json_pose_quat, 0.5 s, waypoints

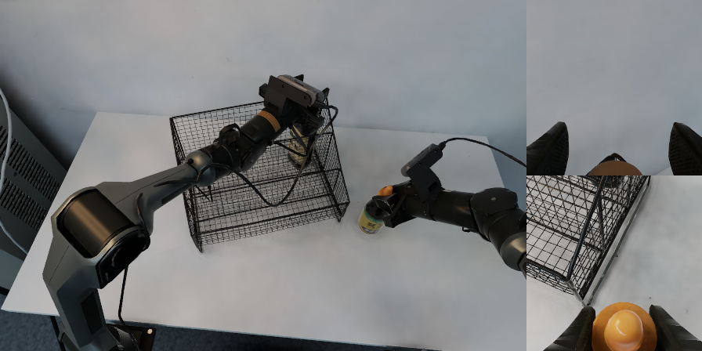R 320 -220 168, 49 48 -73, 69 -72 -1, 29. L 486 -51 301, 81 -58 -8, -58 -82 0, 55. Camera -36 1 789, 53 5 -85, 8 -100 0
{"right": {"position": [0.320, -0.220, 0.168], "rotation": [0.140, -0.863, -0.344, -0.342], "gripper": 0.029}, "left": {"position": [0.486, -0.051, 0.301], "rotation": [0.206, 0.700, -0.222, 0.647], "gripper": 0.055}}

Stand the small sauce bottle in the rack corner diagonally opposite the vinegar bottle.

{"right": {"position": [0.335, -0.234, 0.260], "rotation": [0.140, -0.863, -0.334, -0.353], "gripper": 0.000}, "left": {"position": [0.465, -0.035, 0.289], "rotation": [0.192, 0.735, -0.222, 0.611], "gripper": 0.056}}
